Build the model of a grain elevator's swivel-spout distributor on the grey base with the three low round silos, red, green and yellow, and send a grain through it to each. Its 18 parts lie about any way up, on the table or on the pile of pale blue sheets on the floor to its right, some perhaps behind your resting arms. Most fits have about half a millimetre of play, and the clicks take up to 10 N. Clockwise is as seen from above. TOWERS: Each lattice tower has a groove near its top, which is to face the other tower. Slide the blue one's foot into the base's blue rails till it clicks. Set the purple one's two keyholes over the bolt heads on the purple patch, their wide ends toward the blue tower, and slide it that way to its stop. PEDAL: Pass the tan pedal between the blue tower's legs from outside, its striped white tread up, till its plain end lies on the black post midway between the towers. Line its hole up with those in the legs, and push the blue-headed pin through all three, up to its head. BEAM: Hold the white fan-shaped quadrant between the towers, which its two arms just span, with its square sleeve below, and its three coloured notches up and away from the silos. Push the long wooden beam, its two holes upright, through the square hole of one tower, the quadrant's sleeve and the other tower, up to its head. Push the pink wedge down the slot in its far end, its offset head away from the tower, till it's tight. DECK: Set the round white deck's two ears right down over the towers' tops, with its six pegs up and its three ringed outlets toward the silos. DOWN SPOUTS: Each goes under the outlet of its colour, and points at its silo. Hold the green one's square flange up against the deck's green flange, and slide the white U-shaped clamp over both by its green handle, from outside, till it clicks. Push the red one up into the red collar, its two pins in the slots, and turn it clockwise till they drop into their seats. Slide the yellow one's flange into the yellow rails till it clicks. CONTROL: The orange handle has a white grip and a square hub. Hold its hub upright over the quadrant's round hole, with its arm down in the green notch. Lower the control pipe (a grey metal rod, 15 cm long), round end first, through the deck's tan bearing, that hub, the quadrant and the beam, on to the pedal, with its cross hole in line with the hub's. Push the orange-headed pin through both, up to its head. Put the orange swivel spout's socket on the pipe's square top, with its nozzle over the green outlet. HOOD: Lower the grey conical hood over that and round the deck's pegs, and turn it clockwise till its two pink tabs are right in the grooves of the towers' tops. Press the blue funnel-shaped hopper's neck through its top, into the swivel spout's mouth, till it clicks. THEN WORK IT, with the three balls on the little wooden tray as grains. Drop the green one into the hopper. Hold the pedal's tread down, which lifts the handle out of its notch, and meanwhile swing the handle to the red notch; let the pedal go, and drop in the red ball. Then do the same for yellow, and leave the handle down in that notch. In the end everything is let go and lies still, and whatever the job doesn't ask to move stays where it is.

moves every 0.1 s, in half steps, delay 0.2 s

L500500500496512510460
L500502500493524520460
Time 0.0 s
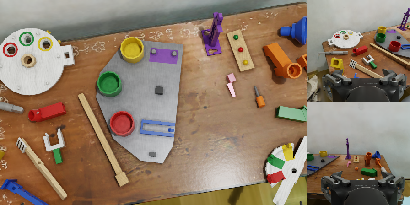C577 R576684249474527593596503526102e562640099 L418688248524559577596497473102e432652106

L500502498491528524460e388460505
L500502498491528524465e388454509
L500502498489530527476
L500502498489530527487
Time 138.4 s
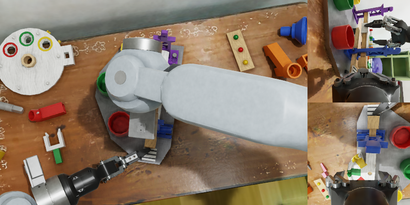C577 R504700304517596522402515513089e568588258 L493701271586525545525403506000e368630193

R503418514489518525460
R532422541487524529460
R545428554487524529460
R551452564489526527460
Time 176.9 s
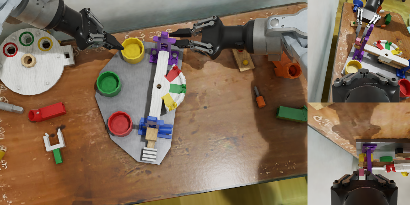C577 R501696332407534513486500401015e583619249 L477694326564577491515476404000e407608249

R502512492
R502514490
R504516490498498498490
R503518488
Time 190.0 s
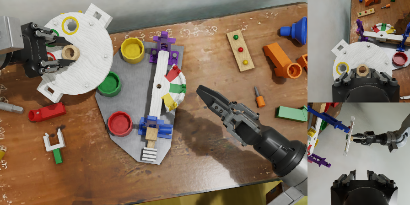C577 R515654292422488561478414454029e630608202 L456671315541586529518523405031e373593219

R502504498 L561464487503482488490
L562464489503480488490
L566460491503476488490e515424513
L552466492504482494490
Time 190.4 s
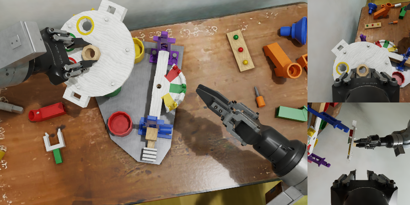C577 R515654292422487561478414454029e630609201 L468664312544582537537522409031e372594219

L548468494506480492490
L554464495505474488490
L550470492504482492490
L544470498504484492490e519474519
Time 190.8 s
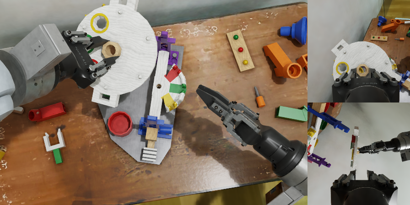C577 R515654292422488561477414454029e631609201 L478657311542578547554519418031e375585222

L538468506504480490490e521470519
L538470502504484492490
L526480501504490494490
L520480505504490494490
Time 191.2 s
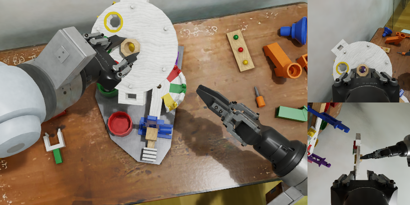C577 R515654292422488561477414454029e631609201 L486652311541574553567516427031e379581225

L518482507504488494490e520460509
L520482505504490494490e524450509
L510486506504492498490
L506490506502492498490
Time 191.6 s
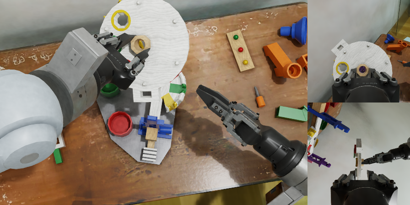C577 R515654292422488561477414454029e631609201 L491649311540572557573513433031e382577228

L510490504502494496490
L512486505502494496490e516470505
L512486505502494496490e520464505
L506488508
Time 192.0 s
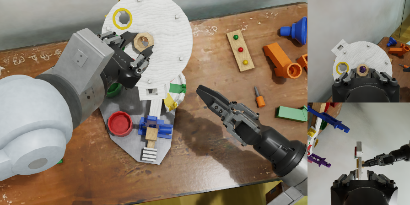C577 R515654292422488561477414454029e631609201 L492648312538571560577512437031e384574229

L500494504
L500496502
L500494504
L500494504
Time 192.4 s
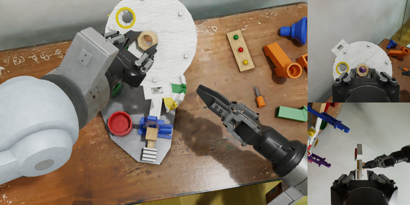C577 R515654292422488561477414454029e630609201 L493647312538570561578511438031e386570230

L500496504
L500496504
L500496504
L500496504
L500496504
L500496504
L500496502
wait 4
R477496517
R455492532500502498500
R453486532
R463484526
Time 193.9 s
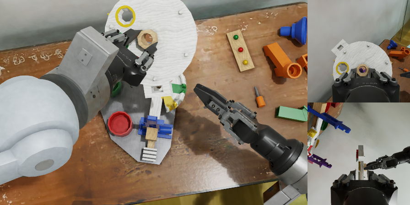C577 R513655294422489561476414455029e630610203 L493646313538570561578512439031e386570230

R471490525
R475490523
R481492519e491516512
R485492517e492516508
